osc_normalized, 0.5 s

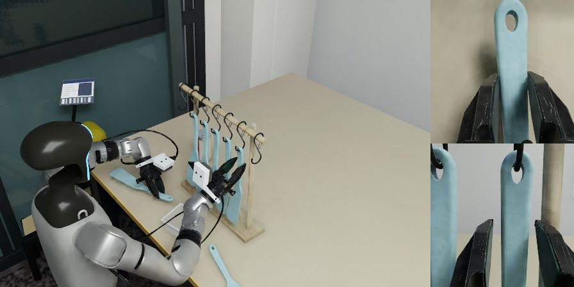R 433 -98 250, 87 -4 49, -4 -100 0, 31. L 327 154 33, 3 -57 -82, -96 -25 15, 20. Camera -218 -757 957, 54 62 -57, 76 -65 0

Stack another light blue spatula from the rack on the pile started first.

[-0.001, 0.000, -0.001, -0.001, -0.005, -0.003, 1.00, -0.006, -0.004, -0.090, 0.000, 0.000, 0.000, 1.00]
